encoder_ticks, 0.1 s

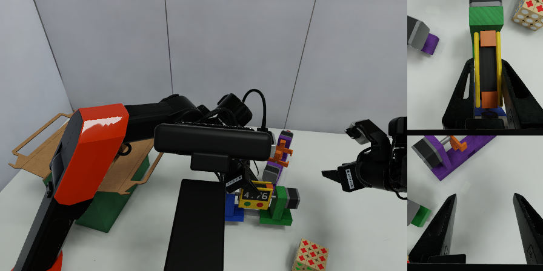R joints -3 78 -52 16 25 -22, 301 -280 153, 67 37 -64, 49 -87 0, 56. L joints -54 122 -114 44 -22 26, 249 -93 133, 1 -65 -76, -100 -7 5, 24. Camera -154 -37 593, 77 10 -63, 13 -99 0
2016,2937,1460,2234,2333,1795,56,1434,3434,748,2554,1803,2342,24

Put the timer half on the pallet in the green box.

2007,2942,1470,2241,2322,1794,56,1435,3372,729,2562,1832,2296,0
